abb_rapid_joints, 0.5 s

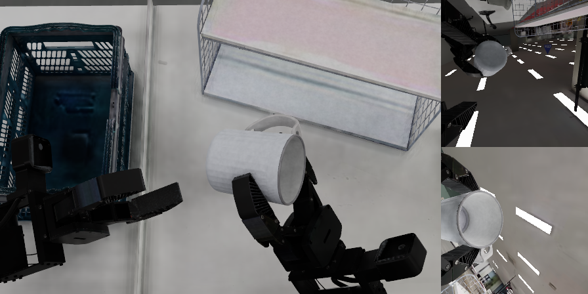R joints 3 -23 44 -86 -64 -50 40, 394 -54 320, 65 50 57, 76 -47 -45, 82. L joints -5 26 -7 -86 87 69 -50, 367 54 307, 20 -91 36, -16 33 93, 102. Camera 149 -2 932, 39 -1 -92, -3 -100 0
T_ROB_R: MoveAbsJ [3.1,-22.9,44.3,-86.4,-63.7,-49.8,40.0], vmax, fine, tool0;
T_ROB_R: g_MoveTo 81.9;
T_ROB_L: MoveAbsJ [-5.4,26.2,-6.8,-85.8,87.3,68.7,-49.9], vmax, fine, tool0;
T_ROB_L: g_MoveTo 101.8;

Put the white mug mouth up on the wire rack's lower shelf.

T_ROB_R: MoveAbsJ [10.1,-31.8,40.0,-94.2,-47.8,-43.0,4.5], vmax, fine, tool0;
T_ROB_R: g_MoveTo 40.9;
T_ROB_L: MoveAbsJ [-4.8,28.8,-7.0,-84.5,85.1,68.5,-54.7], vmax, fine, tool0;
